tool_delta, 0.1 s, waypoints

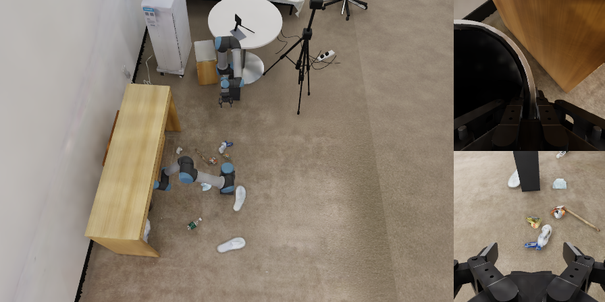R -11 2678 1857, 6 70 -72, -99 12 4, 85. L -778 2873 1072, -47 85 24, 66 16 73, 8. Camera 3136, 0 89 45, 100 0 0

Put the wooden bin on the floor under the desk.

R500500500500499499501 L495502508500499500492
